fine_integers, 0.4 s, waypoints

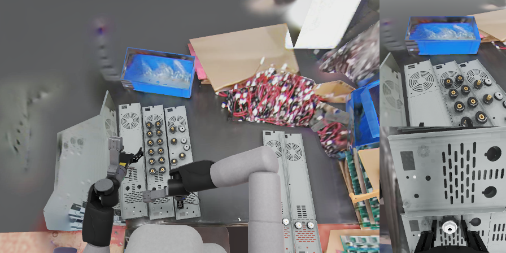R 277 16 22, 0 0 -100, 100 3 0, 39. L 460 216 157, 79 -13 -60, -15 -99 1, 70. Camera 71 -45 1245, 41 2 -91, -1 -100 -2
27741,1612,2231,21814,22590,6,3862,46048,21560,15672,27333,-2028,13690,7040

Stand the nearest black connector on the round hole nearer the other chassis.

27757,1571,3741,21805,22572,2,4104,46048,21560,15672,27333,-2028,13689,7040
